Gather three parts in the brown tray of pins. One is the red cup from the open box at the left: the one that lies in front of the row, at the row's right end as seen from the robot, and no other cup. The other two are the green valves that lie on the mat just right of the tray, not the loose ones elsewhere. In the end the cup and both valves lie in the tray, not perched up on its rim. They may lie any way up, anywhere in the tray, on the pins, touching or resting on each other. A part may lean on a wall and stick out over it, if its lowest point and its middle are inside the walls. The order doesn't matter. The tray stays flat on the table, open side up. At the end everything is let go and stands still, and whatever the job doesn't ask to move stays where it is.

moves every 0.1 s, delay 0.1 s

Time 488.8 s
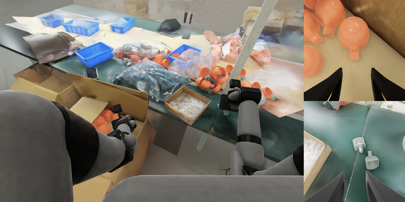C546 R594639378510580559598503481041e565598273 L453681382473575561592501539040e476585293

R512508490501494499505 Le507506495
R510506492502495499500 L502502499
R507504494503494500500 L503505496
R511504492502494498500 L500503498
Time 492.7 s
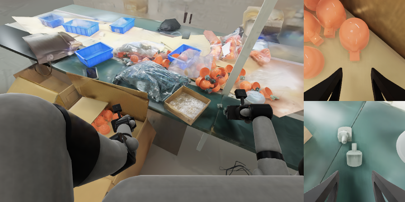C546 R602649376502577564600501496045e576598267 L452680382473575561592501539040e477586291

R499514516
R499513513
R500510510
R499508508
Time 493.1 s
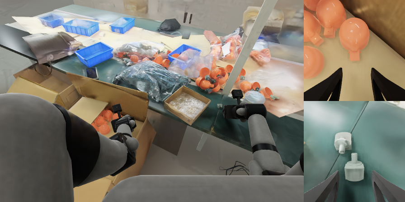C546 R602655381501577564600502497045e575595272 L452680382473575561592501539040e477586291

R499504505500500498460
R499501503500500498460
R500501501500500499469
R500501500500500499476
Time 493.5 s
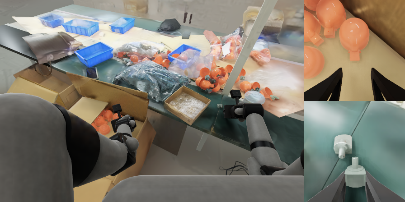C546 R602655383501577564600502497025e575595274 L452680382473575561592501539040e477586291

R500501500500500499476
R500501500500500499476
R498488500
R496473501
R486460506500503501490
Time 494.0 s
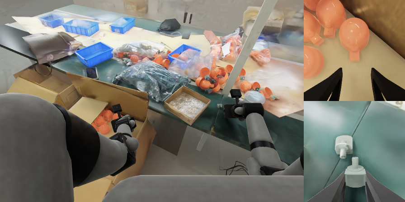C546 R601650383501577564600501497025e574595274 L452680382473575561592501539040e477586291

R478456508499506502490
R466472513500504503490
R461487516501502503490
R462499513500502503490
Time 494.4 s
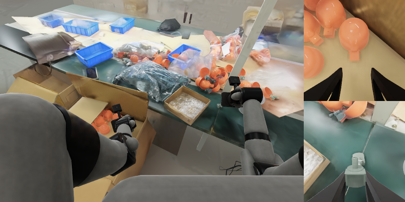C546 R593637388505576565600502491025e570595277 L452680382473575561592501539040e477586291

R476504506
R477503507
R473503509499502500490
R465500513
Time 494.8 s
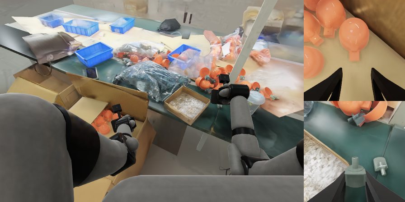C546 R582638391505577564599503488025e563594281 L452680382473575561592501539040e477586291

R472498511500501502490
R482498509
R485499508
R484501507500501500490
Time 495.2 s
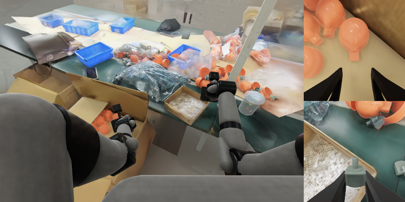C546 R571638395505577564599505487025e556592285 L452680382473575561592501539040e477586291

R485500506
R488499505
R491500504500501500490
R492500504
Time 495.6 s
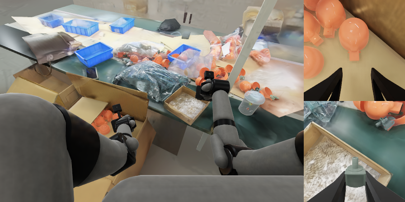C546 R566638397505577564599505486025e553590287 L452680382473575561592501539040e477586291

R493500503
R495500503
R494500503
R495500502e489499502
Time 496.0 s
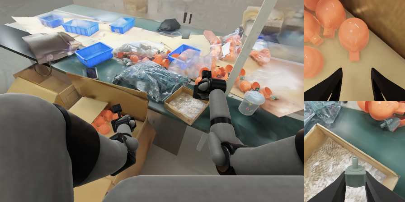C546 R564638398505577564599506485025e551589288 L452680382473575561592501539040e477586291

R498499502e491499501
R497501501
hold
R502502499
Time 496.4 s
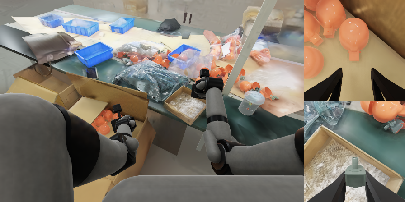C546 R562637399505577564599505486025e548589289 L452680382473575561592501539040e476587292

R502502499
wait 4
R500508499496500501490 L496510504
R500515499493500502490 L491516507501502499500
R499512500495500501490 L489514509501501501500
R498519499492499501490 L488514512
R497528497487499502490 L493514513501500500500
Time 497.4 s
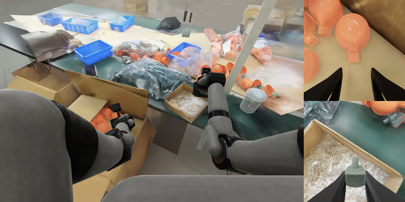C546 R563636398504583556599505485025e549585292 L451679384475575561593500538040e474584294

R498518501492500501490 L496512511
R497509502 L496512510
R498509501 L495513510
R499508500499499500516 L496509508501499501461
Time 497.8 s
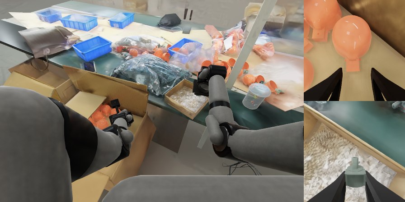C546 R563633398503586550599506484025e549579296 L450675388476575561593500537040e473581295

R498506500499499500516 L498505503501499501461
R498501500500499499514 L499502500500499500476
R498499501 L499501500500500500484
L499500501500500500484
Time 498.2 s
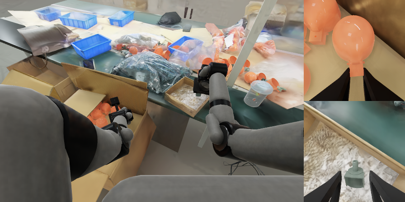C546 R562632398503586550599506485039e549580296 L450673388475575561593501538018e473582295

L500501500500500500484
L499501500
R501489497503500499500 L498489497507500503490
R502477494506501499500 L496478494513500505490
R515471489508500499506 L498466483511503504490e541552436
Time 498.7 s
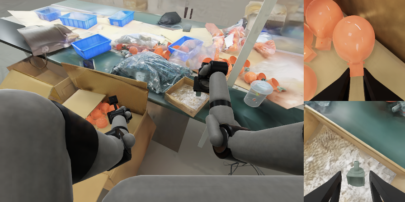C546 R562627399503584554599505485039e550582295 L446669390472570565592501539018e476586291

R526478481507498498506 L506463476505506501490e533537444
R535493480504497498500 L505462480502508500490e517525458
R535506483500496498500 L505466487500509500490
R532509485499496499500 L507472491499510500490
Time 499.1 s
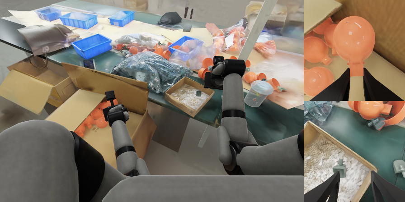C546 R574618393503579561599504490043e559589287 L450651385479564574596499528018e485600271

R533507485499497499500 L503471490500511501490
R535504486500497498500 L503470491500512501490
R534505487500497498500 L506470493499512501490
R533508489500497499500 L506469494500512501490
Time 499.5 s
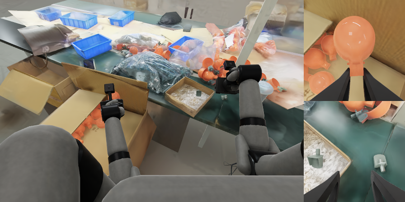C546 R585620388502579561600502495043e569591282 L451639383490564576599499514017e481603266

R530509492501496499500 L506467495500512501490
R529509494501496499500 L505467494500512501490
R519515501 L507466495500512501490
R509521508 L507463497501512502490
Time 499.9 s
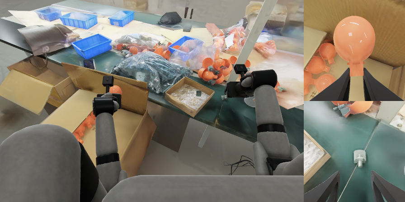C546 R596622385500579562600500499043e578591278 L454626380502565576600500498017e472604263

R500520512 L508466498501512501490
R497510510 L504478499501508500490
R499499507 L503483499501506500490
R501498503 L505484498500506500490
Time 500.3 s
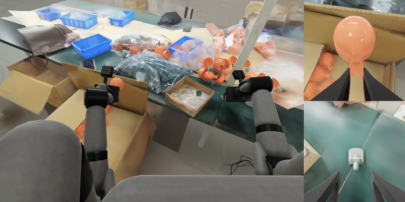C546 R597631387499580560600502500043e578590279 L456615379512564576599500484017e463603264

R501498503 L503482499501505501490
R501499503 L503484500501505500490
R501499503 L503489499500504500490
L501491499500503500490
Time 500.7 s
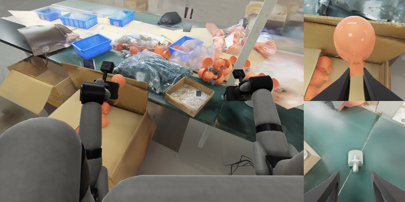C546 R598629388499579561600501500043e578590279 L458609378518564575597500477017e458601264

L501491499
L501492499500503500490
L501492499500503500490e488496502
L500491500501502500490
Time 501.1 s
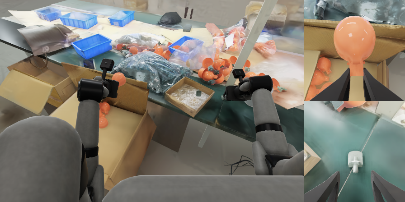C546 R598630388499579561600501500043e578590279 L459606377522564574596499472017e455600265

L498494501
L499498501
hold
hold
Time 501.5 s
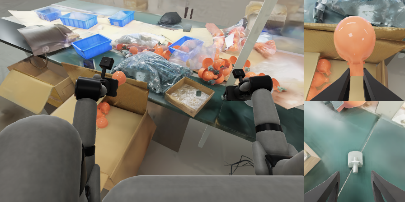C546 R598630388499579561600501500043e577590280 L459605378522563574596500472017e454599266

R500504502 L512499503500502501490
R500508505 L525499506499504501490
R498510507 L535499509499505500490
R498510508 L533499510499504500490
R498509508 L534499509499504501490
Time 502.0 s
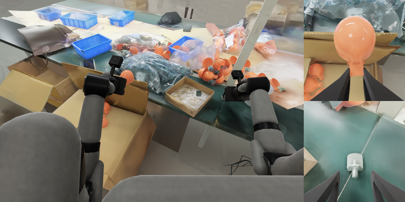C546 R598633390500579561600501500043e577589281 L469604380526564572594500466017e455598269

R499509507 L534498509500505501490
R499509507 L533499510500504501490
R499509507 L532499510500504501490
R499507507 L535497510500505500490
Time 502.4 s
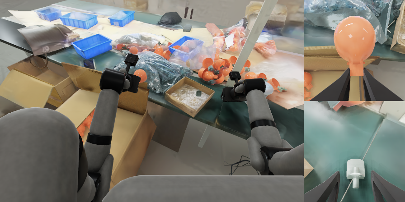C546 R598637393500579561600501500043e575587284 L486605383531566569591500459017e459596274

R499505506 L534497511500504500490
R500504505 L534498510500504501490
R500502502500500500460 L535498510500505501490
R500501500500500500460 L535499510500505501490
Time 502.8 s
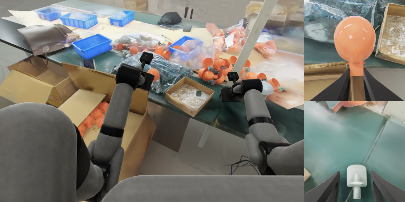C546 R597639395499579561600501500036e575586286 L498605386535567565589500453017e464594279

R500501500500500500471 L534499510500505501490
R500501500500500500476 L536502509500506501490
R500500500500500500476 L534505508500506501490
R500500500500500500476 L534507507500506501490
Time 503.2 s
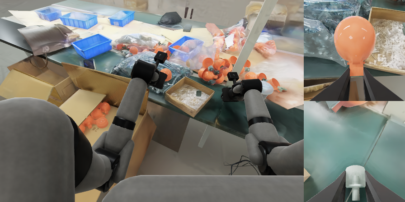C546 R597639395499579561600501500025e575585286 L512607388539569561584499446017e469591284

L533510506500507502490e507490512
L533512505499508502490e506489513
L532513504499508501490
R499494499 L530517505498506501490
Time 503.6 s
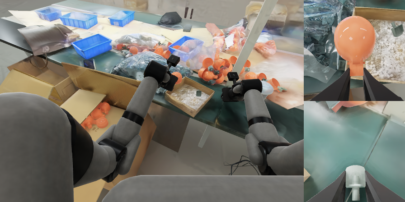C546 R597639395499579561600501500025e575585286 L524613390542572556579501439017e472587289

R498487499 L529522505498506502490
R498486500 L525520505498505502490
R496483498 L518522506498503503490
R493476496500501501490 L514526509498501503490
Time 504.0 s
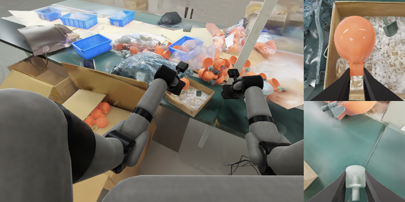C546 R596633395500579561600500499025e575586286 L535624392544576549574500433017e478583293

R493477499 L510522508498501502490
R485481497501502502490 L505512505
R476482493500503503490 L502505504
R464487493501502504490 L502502503502500500520
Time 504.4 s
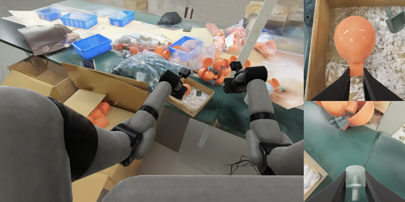C546 R592621394502578563600500496025e573587286 L538631393543578546573499432017e482581295

R460496493500501503490 L500502502501499500520
R473506492 L500500502501499500517
R474507492 L496490497
R472503491500501501490 L492480492
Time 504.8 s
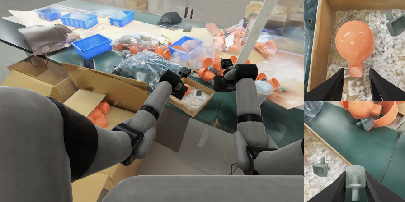C546 R581619393501577563600503496025e566590285 L537630393543577547574500433035e482581295

R474503494 L495485493
R478505494 L491486490
R481504492499502501490 L486483483500500499500
R475504492 L485477486
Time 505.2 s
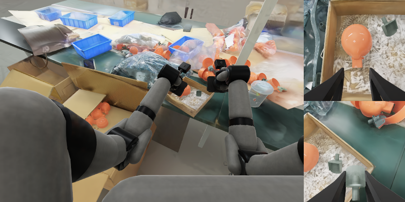C546 R572619391501577564600503495025e561592283 L534621391542576549575501433035e478583293

R471504493 L484481484502499498500
R475503493500501501490 L483484480502499497500
R477504493 L482487481502499497500
R485505494 L488495488
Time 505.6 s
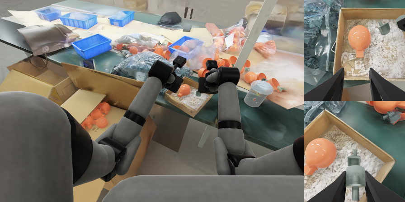C546 R562619389501576565600504494025e554594282 L527610385544572553576502435035e471588288

R489504495 L491496490501499498500
R489502495 L492494490
R487503495499501501490 L491494490501499498500
R490503496 L491496493
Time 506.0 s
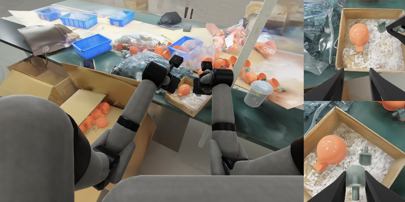C546 R556619388501576565600505493025e550595281 L523606381546569556576502435035e467591284

R492504496 L493498494500499499500
R493503496 L494499494500499499500
R494503497 L496498494
R495503497 L495499495500499499500
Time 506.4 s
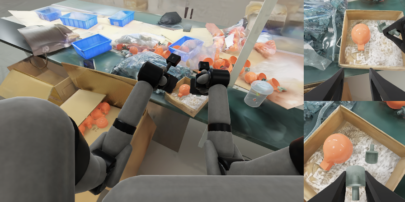C546 R553619388501576565600505492025e547595280 L521604379546568557577502436035e465592283

R494503497 L495498496
R495503496 L495500496500500499500e492502497
R497503497 L497501497e493501498
R499503497e494502498 L497502500
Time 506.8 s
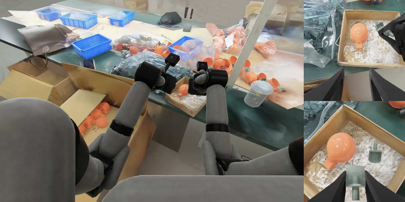C546 R552619387501576565600505493025e546595280 L520603377547568557577500436035e464592282

R500503498e495502498
R497503498
R497504498
R497504498
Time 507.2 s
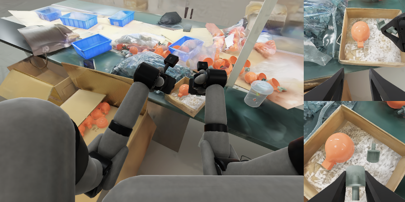C546 R552619387503576565600504492025e545595280 L520603377546568557577500436035e463592282

R498503498
R498503498
R499501500
hold
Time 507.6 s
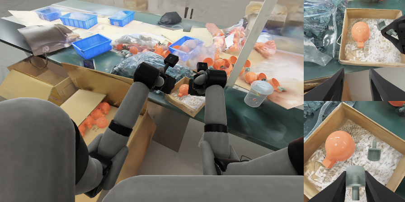C546 R552620387502577564600504492025e545595280 L520603377547568557577501436035e463592282

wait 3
R500508500497500501490
R500516499493500501490
R501526498488500501490
R501527500486500501490
R500519502492500501490
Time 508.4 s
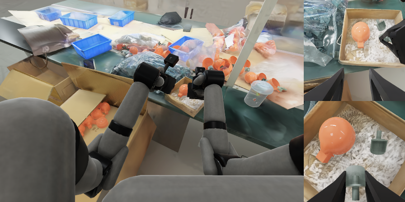C546 R552630385500586551600505492025e545593283 L520603377547568557577501436035e463592282

R499510503
R501504502501500499515
R502502502501500499515
R502501502501500499513
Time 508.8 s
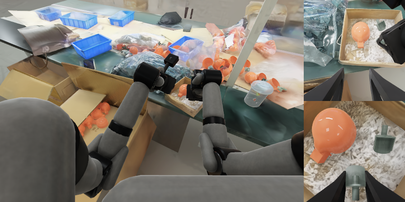C546 R551631386499587550600506492036e545591285 L520603377547568557577501436035e463592282

R502501502
R502501502
R502500502
R501501500
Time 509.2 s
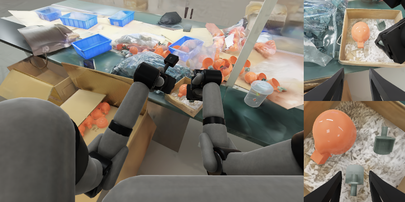C546 R551631386499586550600506492038e545592285 L520603377547568557577501436035e463592282

R502488497503503500500
R503474495507505499500
R508460491512505498500
R510455488514504498500
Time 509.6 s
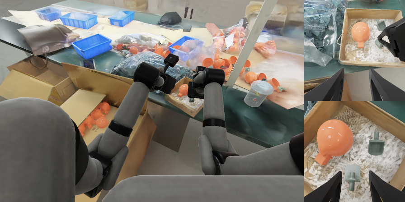C546 R552621386502580560599506489038e545594281 L520603377547568557577501436035e463592282

R519457485515502498500
R523460485515500497500
R514480490508499498500
R502497496
